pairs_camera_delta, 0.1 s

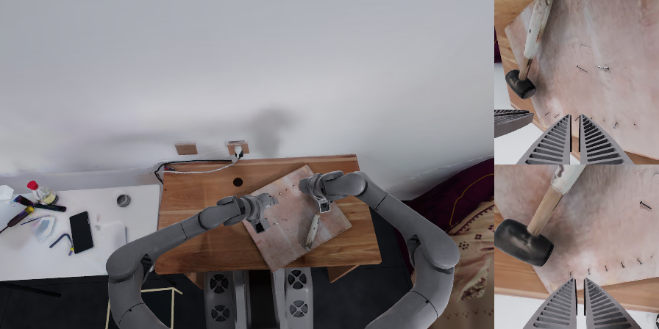R 233 87 1322, -12 5 99, -97 22 -13, 11. L 111 152 1294, 49 1 87, -80 40 44, 11. Camera 1302, -1 -47 -88

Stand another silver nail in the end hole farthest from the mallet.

R: position x=+0 y=+0 z=+0 grip=+1 | L: position x=-5 y=+19 z=+2 rotation rx=-8.1 ry=+4.1 rz=-13.4 grip=+1
